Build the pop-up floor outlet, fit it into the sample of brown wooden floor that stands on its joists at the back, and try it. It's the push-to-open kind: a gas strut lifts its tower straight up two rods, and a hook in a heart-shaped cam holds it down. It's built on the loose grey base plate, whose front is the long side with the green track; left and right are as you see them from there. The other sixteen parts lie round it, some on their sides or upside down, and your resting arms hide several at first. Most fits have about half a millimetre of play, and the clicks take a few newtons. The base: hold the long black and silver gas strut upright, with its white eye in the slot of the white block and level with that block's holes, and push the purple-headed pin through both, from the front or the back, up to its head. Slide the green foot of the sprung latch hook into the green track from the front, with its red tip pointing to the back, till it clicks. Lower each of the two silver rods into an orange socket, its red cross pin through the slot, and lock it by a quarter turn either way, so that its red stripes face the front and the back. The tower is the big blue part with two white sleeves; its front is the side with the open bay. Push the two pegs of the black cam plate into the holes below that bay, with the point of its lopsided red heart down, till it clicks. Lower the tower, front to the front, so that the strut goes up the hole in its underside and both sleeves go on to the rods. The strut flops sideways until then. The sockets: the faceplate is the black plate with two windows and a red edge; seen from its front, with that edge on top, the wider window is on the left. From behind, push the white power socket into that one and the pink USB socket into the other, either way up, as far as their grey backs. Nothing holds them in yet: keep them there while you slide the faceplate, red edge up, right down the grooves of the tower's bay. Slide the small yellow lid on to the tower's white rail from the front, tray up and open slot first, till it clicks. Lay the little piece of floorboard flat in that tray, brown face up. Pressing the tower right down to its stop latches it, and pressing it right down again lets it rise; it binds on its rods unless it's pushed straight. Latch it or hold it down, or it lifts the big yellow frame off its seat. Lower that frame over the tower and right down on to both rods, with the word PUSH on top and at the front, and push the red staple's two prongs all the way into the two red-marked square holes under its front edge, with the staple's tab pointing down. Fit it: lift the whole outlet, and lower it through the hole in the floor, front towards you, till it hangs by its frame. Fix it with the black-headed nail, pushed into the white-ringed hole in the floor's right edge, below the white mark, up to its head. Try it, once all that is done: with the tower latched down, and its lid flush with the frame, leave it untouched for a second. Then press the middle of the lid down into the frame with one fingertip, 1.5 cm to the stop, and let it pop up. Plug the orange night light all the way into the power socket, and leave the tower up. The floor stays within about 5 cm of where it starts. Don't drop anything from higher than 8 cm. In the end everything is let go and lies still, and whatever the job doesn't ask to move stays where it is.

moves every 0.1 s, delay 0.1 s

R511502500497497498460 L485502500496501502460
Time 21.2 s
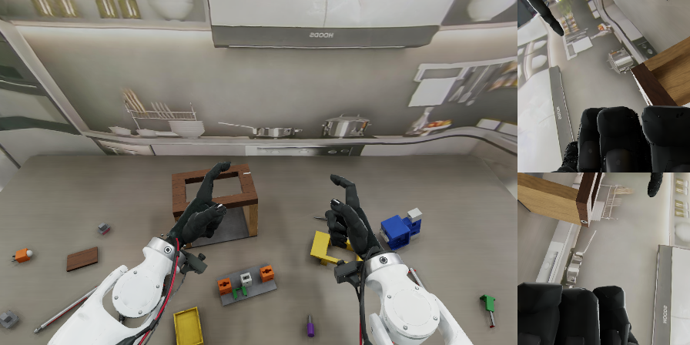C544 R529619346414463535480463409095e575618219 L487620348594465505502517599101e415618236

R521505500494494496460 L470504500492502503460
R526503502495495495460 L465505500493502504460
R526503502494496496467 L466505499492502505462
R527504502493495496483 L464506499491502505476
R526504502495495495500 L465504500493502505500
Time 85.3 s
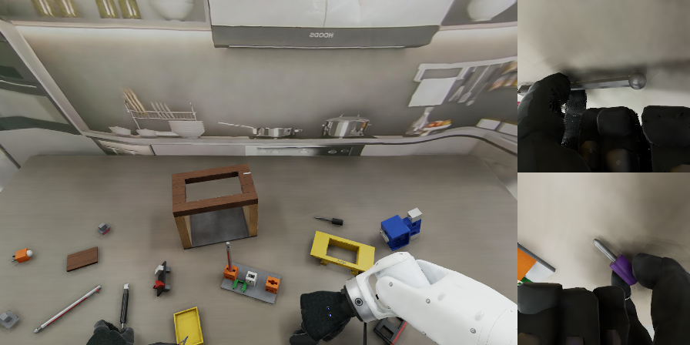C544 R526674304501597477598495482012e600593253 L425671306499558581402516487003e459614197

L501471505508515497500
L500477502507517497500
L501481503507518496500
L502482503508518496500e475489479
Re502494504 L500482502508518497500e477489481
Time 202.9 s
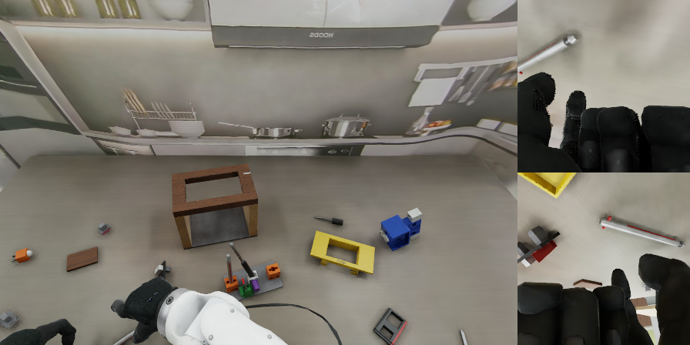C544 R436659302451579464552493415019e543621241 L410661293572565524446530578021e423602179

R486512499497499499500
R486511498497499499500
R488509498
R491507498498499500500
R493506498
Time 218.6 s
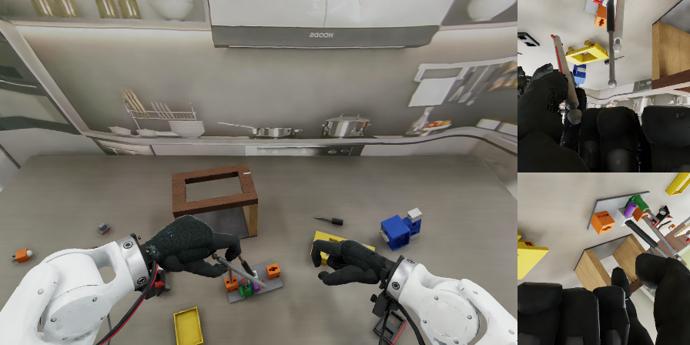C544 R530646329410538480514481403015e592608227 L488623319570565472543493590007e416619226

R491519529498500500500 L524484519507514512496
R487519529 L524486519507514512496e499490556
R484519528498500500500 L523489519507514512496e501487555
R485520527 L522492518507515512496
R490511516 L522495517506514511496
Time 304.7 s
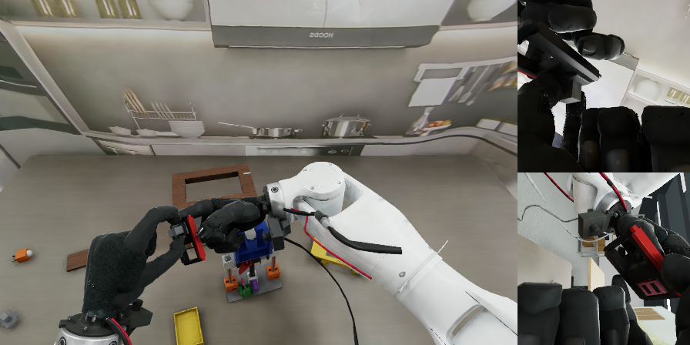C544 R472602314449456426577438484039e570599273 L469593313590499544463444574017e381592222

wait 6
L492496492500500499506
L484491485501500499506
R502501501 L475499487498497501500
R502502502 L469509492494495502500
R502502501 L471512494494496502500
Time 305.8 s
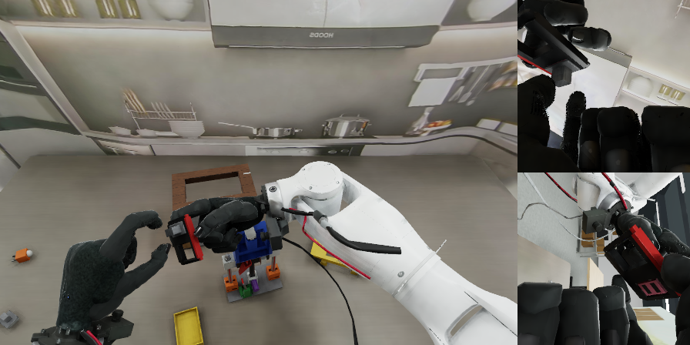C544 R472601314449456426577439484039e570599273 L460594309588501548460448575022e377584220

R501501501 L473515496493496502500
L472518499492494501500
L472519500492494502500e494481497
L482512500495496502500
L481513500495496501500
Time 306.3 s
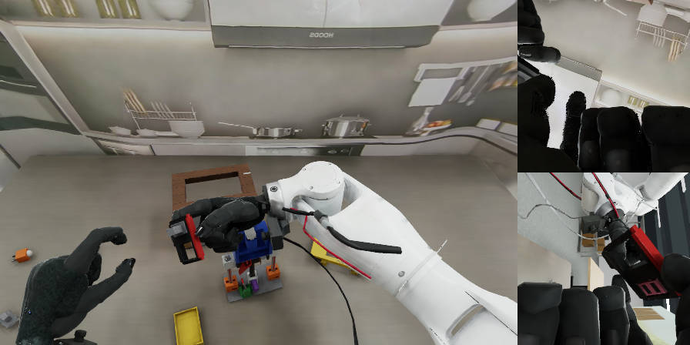C544 R472601314449456426577439484039e570599273 L447602308583510554454457578023e372573220

L474516501493495501500
L471520501492494502500
L483512500495497502500e498490498
L482512500495497502500
L474516501493494501500
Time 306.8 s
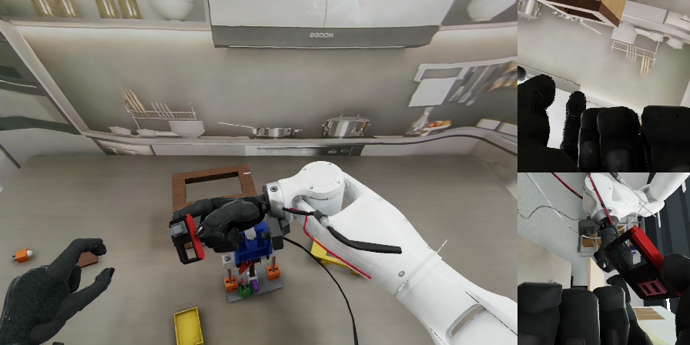C544 R472601314449456426577438484039e570599273 L436610309578518560448467578023e370566221

L472520501491494502500
L483511501495497502500
L484511501496497502500e499491503
L475516502493495501500e498488511
L470521501491494502500
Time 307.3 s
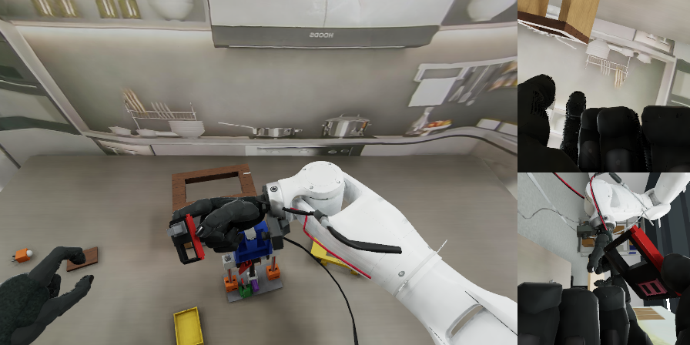C544 R472601314449456426577438484039e570599273 L422619310571527565440476576023e369560227

L487514499495498502500e500485531
L488513500495499502500e501490518
L476517501492495501500
L471516504492494503500
L484506505497498502500e500496498
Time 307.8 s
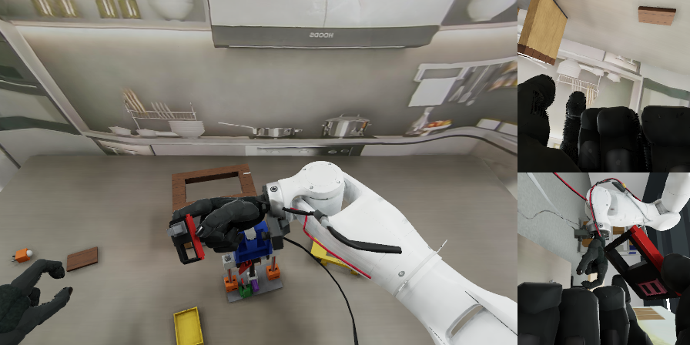C544 R472601314449456426577439484039e570599273 L411629310565539566434486573023e369553238

L483509504497497501500e499499491
L474513506495494501500
L471517505492494502500
L482509503495497502500
L483509503496497502500e499500493
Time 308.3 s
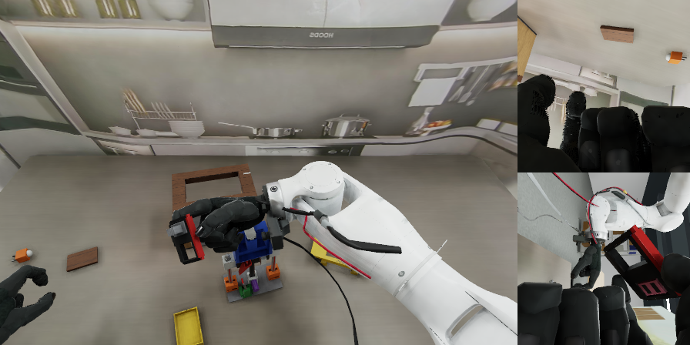C544 R472601314449456426577439484039e570599273 L401637310559548565429493570023e369551239

L475515504494494501500e498502489
L470515506494493501500
L481508505497496501500
L481510504496496502500
L475515504493494502500
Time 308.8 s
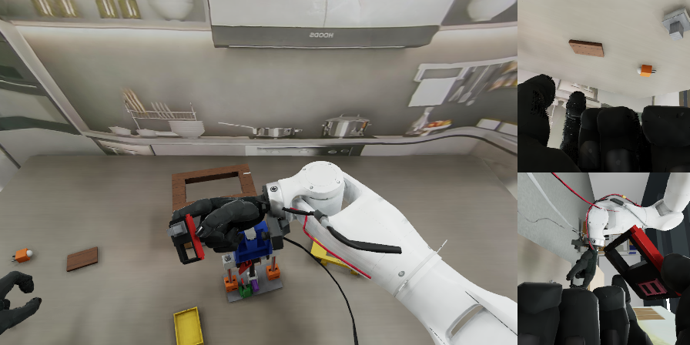C544 R472601314449456426577439484039e570599273 L390645311553557563423500564023e369551237

L470516505492493502500
L482508505496496501500
L481508506497496501500
L475515505494495501500
L471516505493494502500
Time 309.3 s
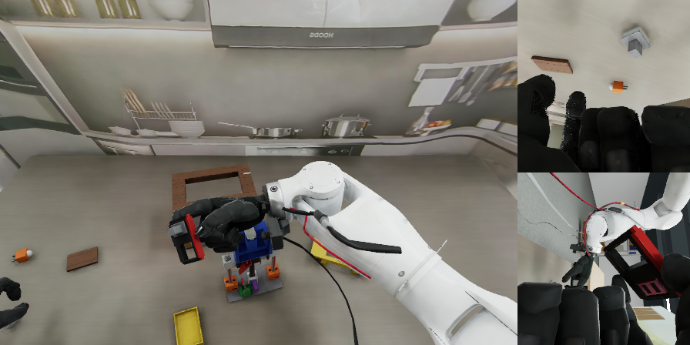C544 R472601314449456426577439484039e570599273 L378654311546566559418507556023e369552236

L480509504496495502500
L484506505498496501500
L485507505497497501500
L485506505498497501500
L492501505
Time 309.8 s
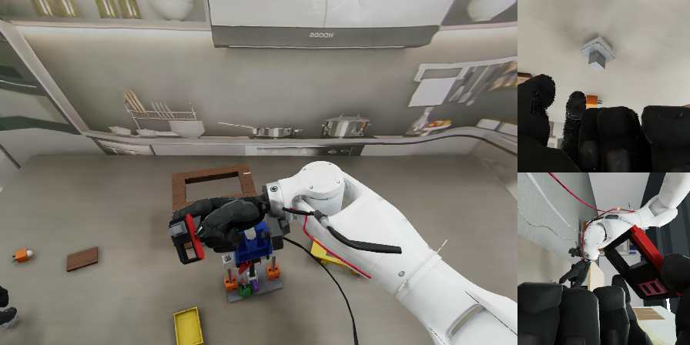C544 R472601314449456426577439484039e570599273 L369660312541573555414510550023e369556231

L492501504500498501500
L492502504499498501500
L492501504499498500500
L493500505
L493500505500499501500
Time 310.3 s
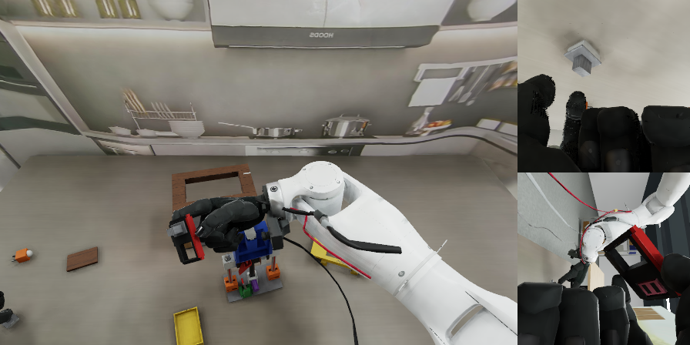C544 R472601314449456426577439484039e570599273 L365663312539575553413512547023e369559228

L493501504500498501500
L494500505500498501500
L496498504e500500502
L498497504e500498504
L499496504
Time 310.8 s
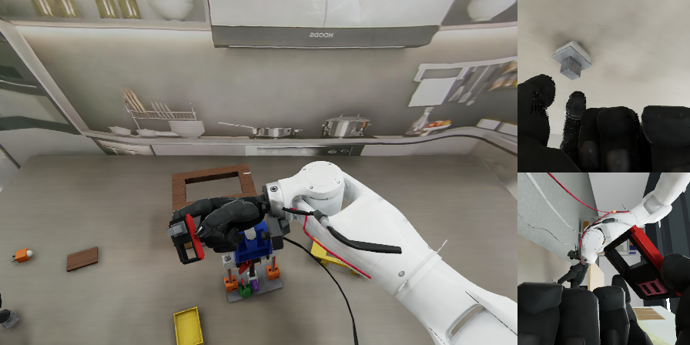C544 R472601314449456426577439484039e570599273 L364664312538576553412512545023e369561227

L499495505
L499496504
L499497503
L499498503
L499498502
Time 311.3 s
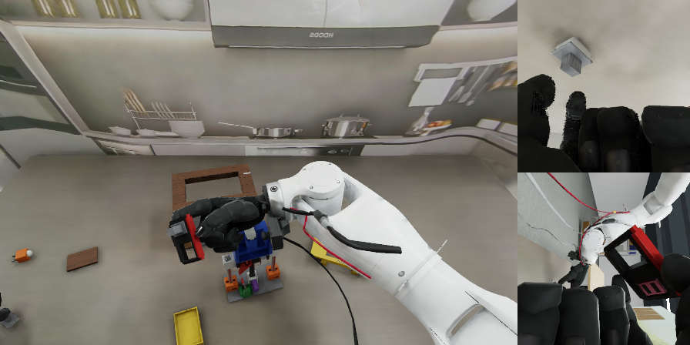C544 R472601314449456426577439484039e570599273 L363663313538576554412511546023e369561228

hold
hold
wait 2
L501506498499498500500
L501511497499496501500
L501509499500496500500
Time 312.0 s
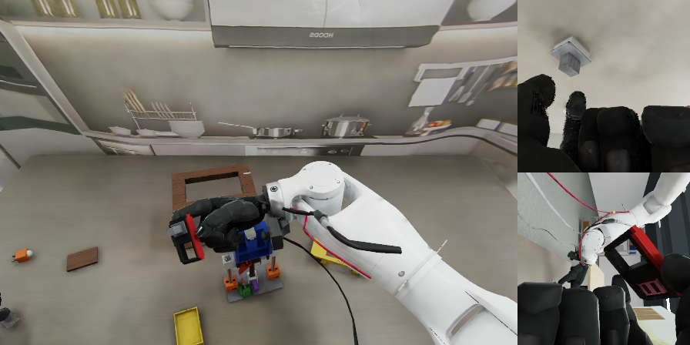C544 R472601314449456426577439484039e570599273 L363665312535577554411511544023e370563227

L501508500
L500508500
L500509499
L500508499500498500500
L500507499
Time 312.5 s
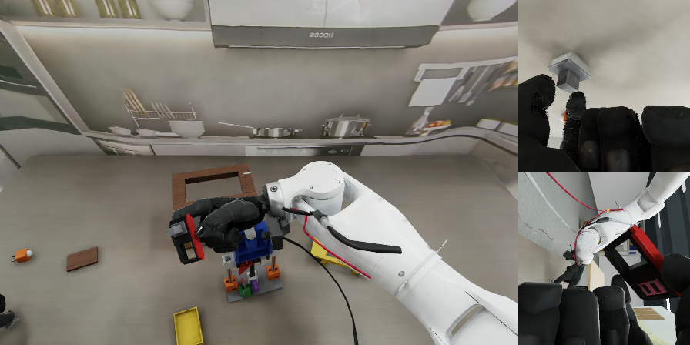C544 R472601314449456426577439484039e570599273 L363669312534576555410511541023e371569223

L501508500
L500506500
L500503500
hold
hold
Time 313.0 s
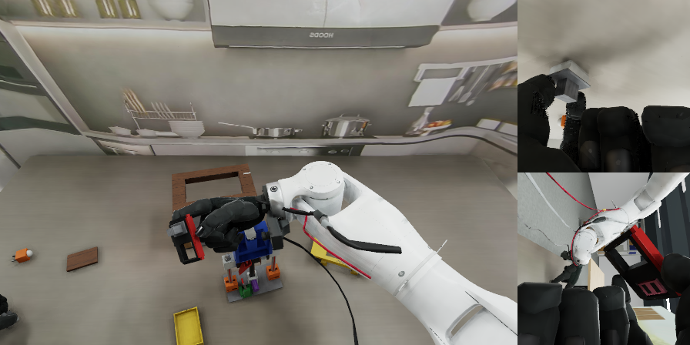C544 R472601314449456426577439484039e570599273 L364670313534576555409511541023e372572222

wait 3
L501501499499500500493
L501501499499500500493
L501500500500501500489
L501501499500500500491
L500501498
hold
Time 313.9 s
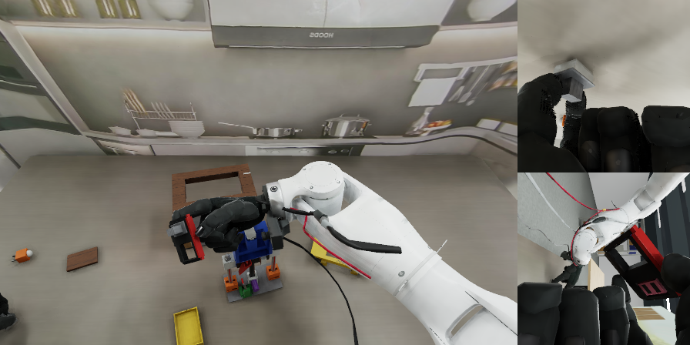C544 R472601314449456426577439484039e570599273 L364670313534576555409510541014e372572222

hold
L500501499499500500504
hold
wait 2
L500489499
L500477499
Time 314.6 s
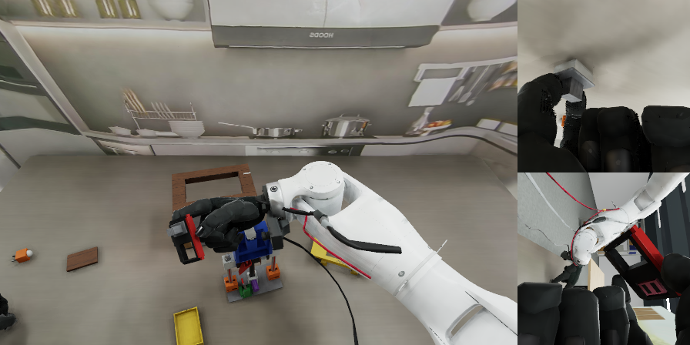C544 R472601314449456426577438484039e570599273 L364670311534577554409513539014e371569224

L511469502505509504500
L522469503508516506500
L527478497507517506500
L528481497507518507500
L529482497508518506500
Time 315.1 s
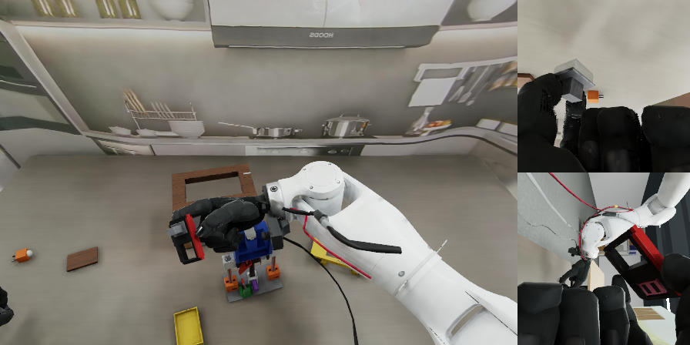C544 R472601314449456426577438484039e570599273 L373657311540574555419499559014e369556232

L529481498508518506500
L529481498508517506500
L529480498508517505500
L529480498508517505500
L528480499509517506500
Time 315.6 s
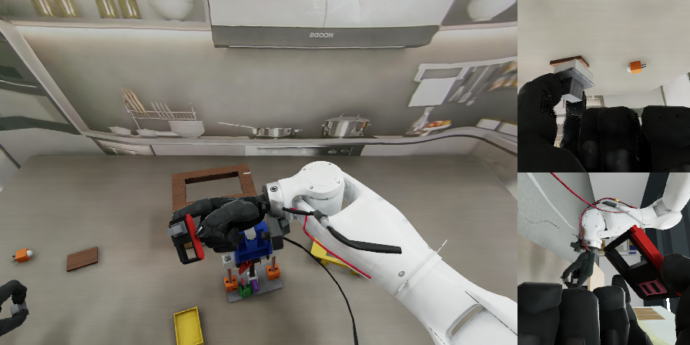C544 R472601314449456426577438484039e570599273 L388648308548571551442483579014e369551237

L528481499509517505500
L528481498508517505500
L528480498509517506500
L529480498509518506500e500494500
L529480498508517505500e500494498
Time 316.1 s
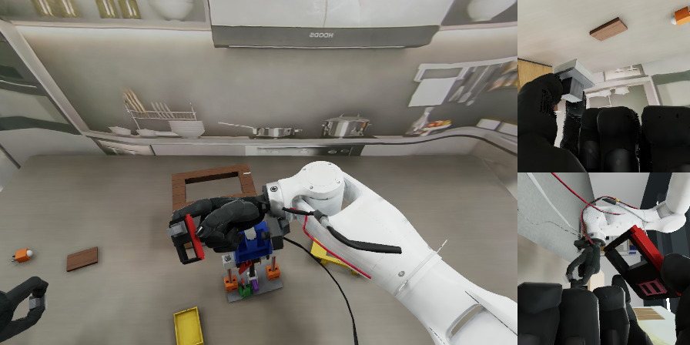C544 R472601314449456426577438484039e570599273 L402640305556570544472466590014e370548241

L527477502510516505500
L528476502510517505500
L528478500509517505500
L529478500510518505500
L529478500510518505500e501492499
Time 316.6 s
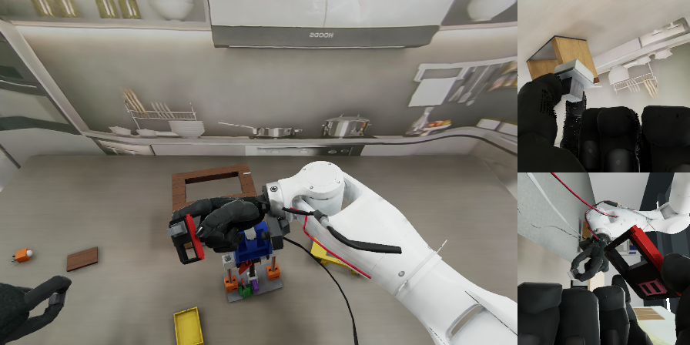C544 R472601314449456426577438484039e570599273 L416631304561570537502452588014e371544242

L529478500509517505500e500491497
L528476502510516505500
L528477501510517505500
L529477500510517505500
L529478499509517505500e502489500
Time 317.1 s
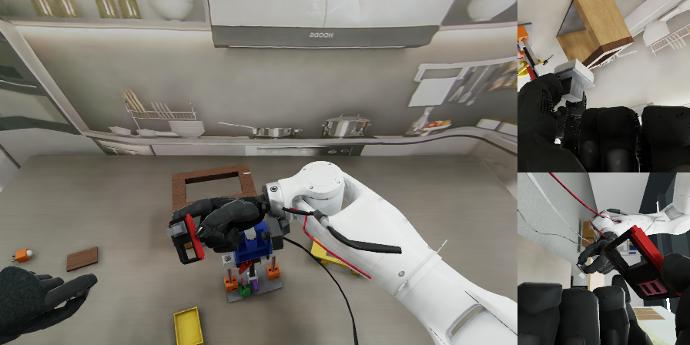C544 R472601314449456426577438484039e570599273 L430622302564572528532442575014e372539244

L530478498509518505500e501490497
L528476501510517505500
L529476500510517505500
L530477499510518505500
L530477498509518505500e503491502
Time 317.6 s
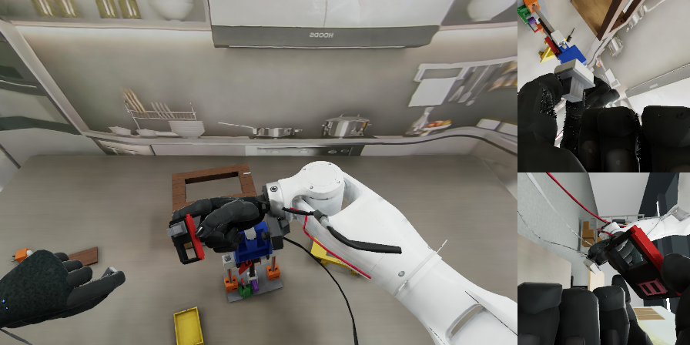C544 R472601314449456426577438484039e570599273 L444613301563575520558437552014e373534246

L529478497509518505500e503492501
L529476499510518505500
L521483500507513504500
L513489499504508502500
L509493498503506501500
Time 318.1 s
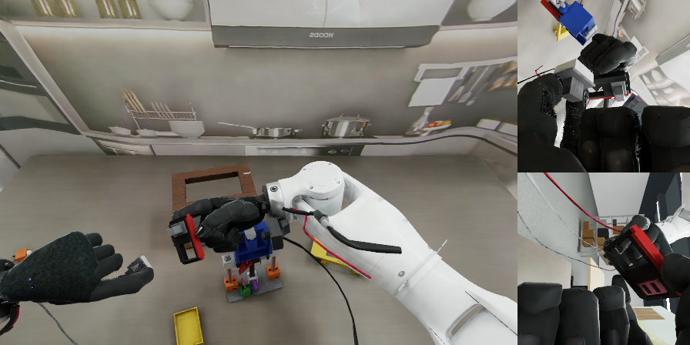C544 R472601314449456426577438484039e570599273 L455606300561578513573438530014e375530248

L509493498503506501500e499501498
L509493498503505501500e499501498
L509491499503505501500
L509491499503506501500
L509492499504506501500
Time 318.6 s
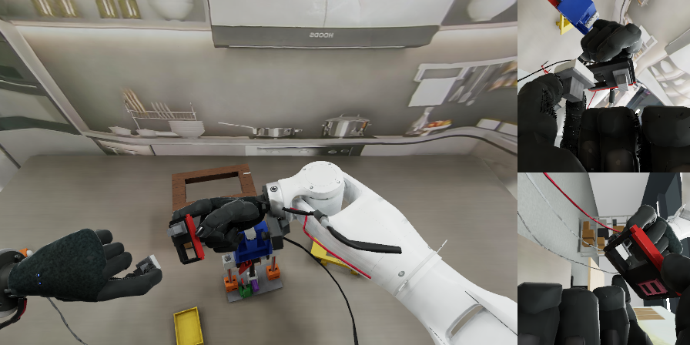C544 R472601314449456426577438484039e570599273 L459603299560579511576439522014e376529249

L518488497506511503500
L526483496508516505500
L522489500506512504500
L513498503502506502500
L507502504501503501500e501505508
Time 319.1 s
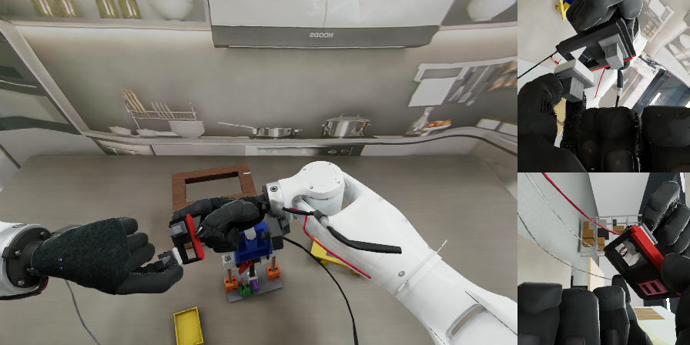C544 R472601314449456426577438484039e570599273 L467600299558581508581442506014e379527254

L506501505e501505506
L506501504
L506501504501502500500
L507501504501503500500
L505499502
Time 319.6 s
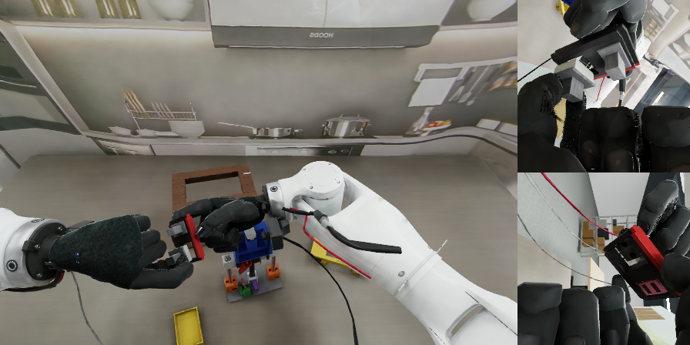C544 R472601314449456426577438484039e570599273 L469601302557582508582442504014e380528258

L502498500
L501497500
L501497500
L501498499
L501498499
L501498499
hold
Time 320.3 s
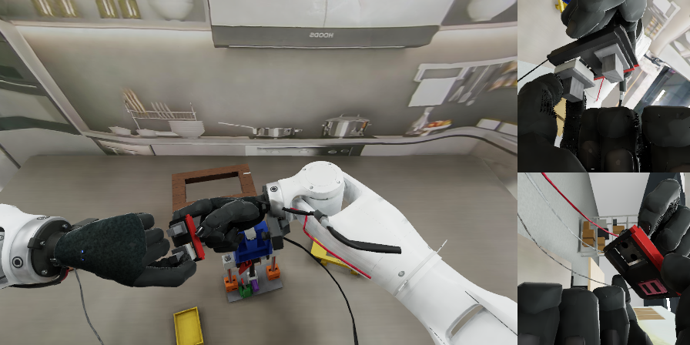C544 R472601314449456426577438484039e570599273 L470601302557582508582442503013e380528259

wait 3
L500500500501503499500
L500499500502505498500
L499501501501503499500
L500502501
hold
hold
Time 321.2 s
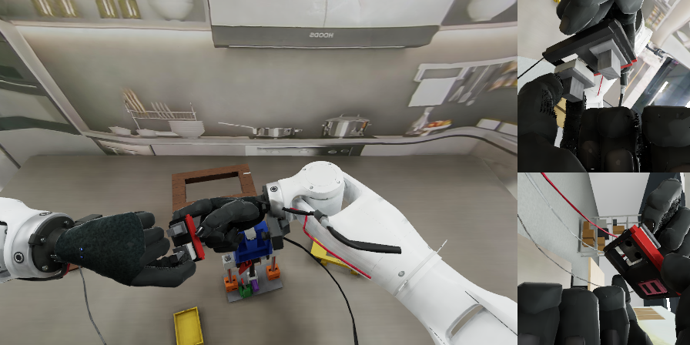C544 R472601314449456426577438484039e570599273 L470600302559580506581441498013e381529261

hold
hold
L499501500
L499501500500501500500
hold
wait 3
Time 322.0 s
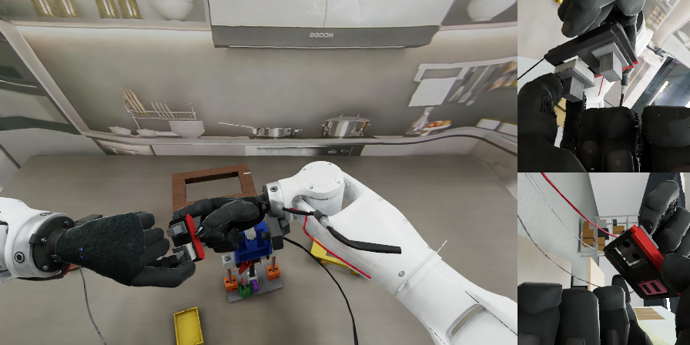C544 R472601314449456426577438484039e570599273 L470601302559580506581441497013e381529261

L500501501
L501502502
L501502502
L501502502
L501501501
hold
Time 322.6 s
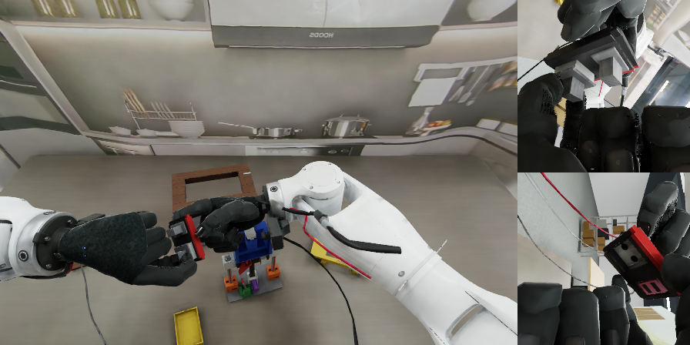C544 R472601314449456426577438484039e570599273 L470601303559580506581441497013e382529262

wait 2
L501501501
L502502502
L502502503
L502502503
L502502503
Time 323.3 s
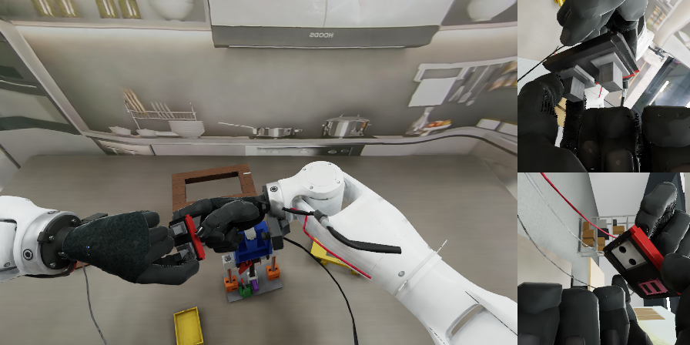C544 R472601314449456426577438484039e570599273 L471602303559580506581441497013e382530264

L502502503
L501501502
Le497505499
Le497504498
hold
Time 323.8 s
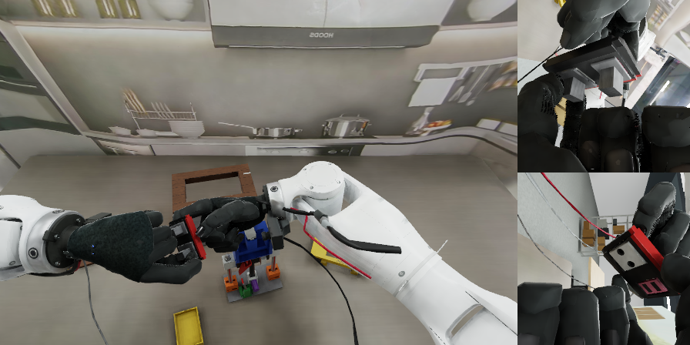C544 R472601314449456426577438483039e570599273 L471603304559580505581441497013e383530264

hold
hold
L500500501500500500515
L500500501500500500515
L500500501500500500508
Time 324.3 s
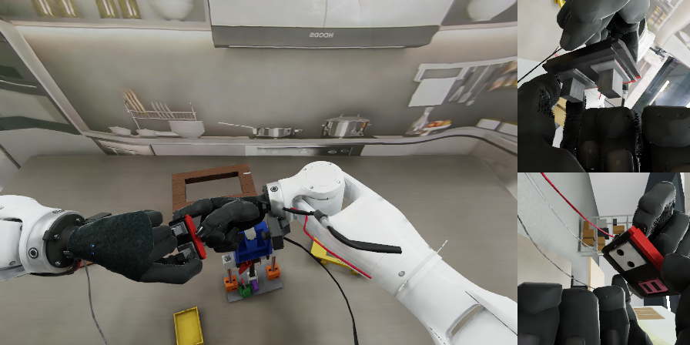C544 R472601314449456426577439484039e570599273 L471603304559580506581441497022e382531264

hold
hold
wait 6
L496497494
L493494490
L493493489
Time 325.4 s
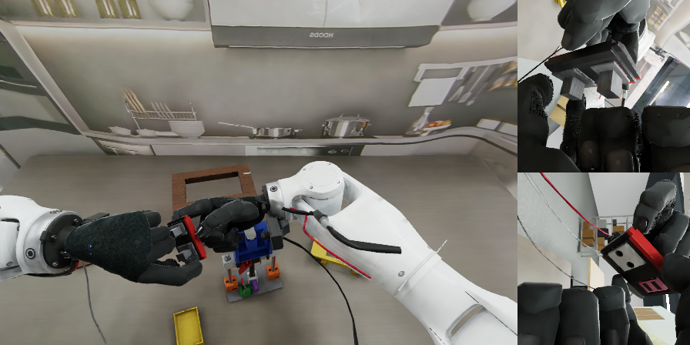C544 R472601314449456426577439484039e570599273 L470602302559581505581441497023e381531262

L497495494
L498496495
L497497494
L496496493
L496496493e493503487
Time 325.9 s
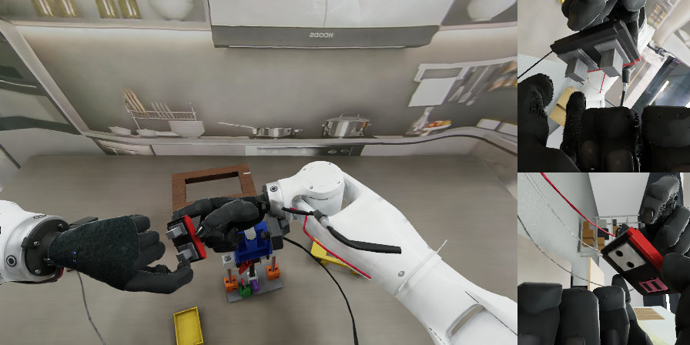C544 R472601314449456426577439484039e570599273 L468600300559581505581441497023e379530258

L496496494e493504487
L497495495
L499497497
hold
hold
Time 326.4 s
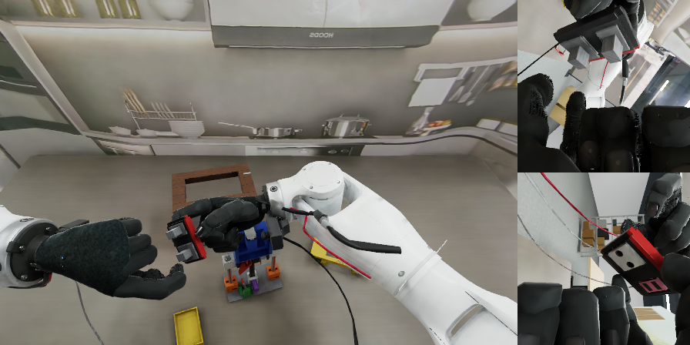C544 R472601314449456426577439484039e571599273 L467599298559580505581441497023e377530254

hold
R501485500498504499500 L499505501502500502495
R502470500496508498500 L498509503505499504495
R503462499496509499500 L498511504506499505500
R502475498498506500500 L499507502503500503500
R502475498498506500500 L499507503503500503500
